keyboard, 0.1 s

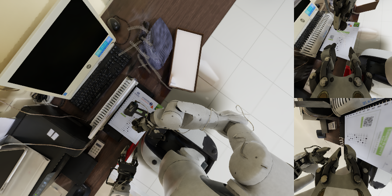R -49 649 -152, -69 63 -35, 40 73 55, 8. L -58 639 -256, 22 46 86, 93 15 -32, 35. Camera 780, 3 100 -1, 100 -3 0

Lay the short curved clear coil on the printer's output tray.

R> d1 w1 x8 L> a1 x1
